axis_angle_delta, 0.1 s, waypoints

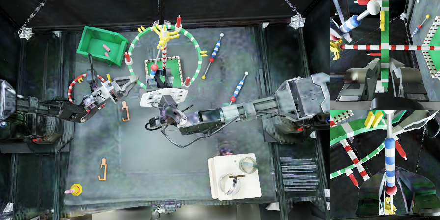R 106 45 280, 79 41 -46, -17 86 47, 12. L 132 104 193, 56 -83 1, -1 -1 -100, 14. Camera -165 19 1052, 21 -1 -98, -4 -100 0

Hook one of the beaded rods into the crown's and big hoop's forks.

right position: 0.2 0.0 -1.1; rotation: -0.60 -0.78 0.17 3.2; gripper: 0.0
left position: 0.0 0.0 0.1; rotation: -0.95 -0.11 0.30 0.2; gripper: 0.0
